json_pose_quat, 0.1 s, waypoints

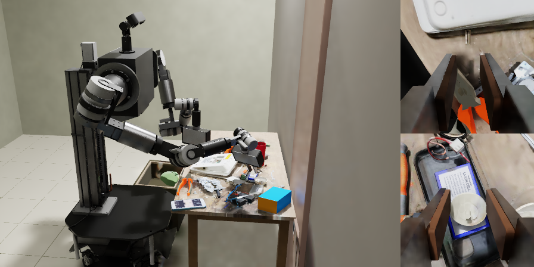R 597 73 48, 26 46 -85, 87 -49 0, 25. L 305 84 93, -1 0 -100, 92 -40 -1, 16. Camera 529 -1771 913, -10 93 -34, 99 11 0
{"right": {"position": [0.597, 0.073, 0.048], "rotation": [0.140, -0.830, -0.484, -0.239], "gripper": 0.025}, "left": {"position": [0.305, 0.084, 0.093], "rotation": [0.002, -0.837, -0.548, 0.002], "gripper": 0.016}}

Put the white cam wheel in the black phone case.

{"right": {"position": [0.597, 0.074, 0.044], "rotation": [0.140, -0.829, -0.485, -0.239], "gripper": 0.021}, "left": {"rotation": [0.004, -0.840, -0.543, 0.000], "gripper": 0.017}}
